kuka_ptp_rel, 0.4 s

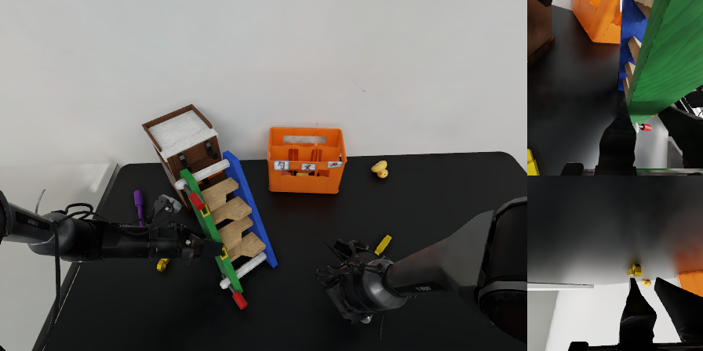R joints 55 118 -44 -71 52 -22, 288 -180 44, 55 -49 -68, 68 74 2, 30. L joints 12 111 -38 -82 59 111, 298 166 102, 21 -82 -54, -62 -53 57, 51. Camera 27 36 628, 65 3 -76, -1 -100 -4

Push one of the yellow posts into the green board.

R: PTP_REL {A1 0.00, A2 -0.12, A3 -0.01, A4 0.12, A5 0.02, A6 -0.14}
R: GRIP(30.4)
L: PTP_REL {A1 1.29, A2 3.17, A3 -3.35, A4 1.27, A5 0.78, A6 -0.76}
L: GRIP(41.1)
